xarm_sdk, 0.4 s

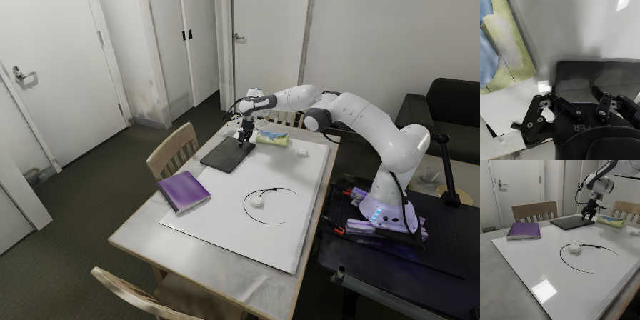R 745 -257 18, 10 24 -97, 4 97 24, 88. Camera 221 918 884, 34 -72 -61, -91 -42 -1
arm.set_servo_cartesian([745.4, -256.8, 17.5, 166.1, 4.7, 176.2])
arm.set_gripper_position(850)

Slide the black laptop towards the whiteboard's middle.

arm.set_servo_cartesian([736.0, -227.9, 18.8, 166.1, 4.8, 175.5])
